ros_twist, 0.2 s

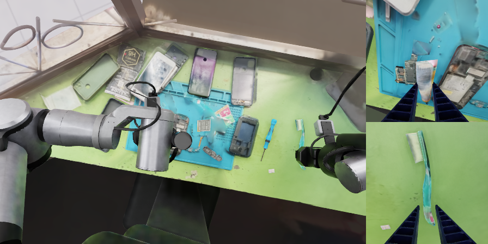R 291 -340 17, 0 0 -100, 26 -97 0, 31. L 207 127 17, -5 10 -99, 35 -93 -11, 27. Camera 283 59 758, -1 0 -100, 30 -95 0

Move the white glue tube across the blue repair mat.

right_twist: {linear: {x: 0.000, y: 0.000, z: 0.000}, angular: {x: 0.00, y: 0.00, z: 0.00}}
right_gripper: {position: 0.032}
left_twist: {linear: {x: 0.004, y: 0.004, z: 0.001}, angular: {x: 0.01, y: -0.03, z: 0.00}}
left_gripper: {position: 0.017}
